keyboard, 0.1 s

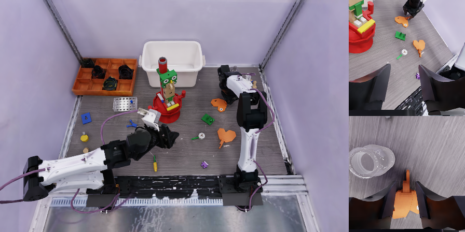R 323 937 643, 53 82 21, 33 3 -94, 38. L -13 731 343, 63 26 73, 76 -41 -50, 56. Camera 968, 0 87 49, 100 0 0

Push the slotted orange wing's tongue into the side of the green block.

R> x1
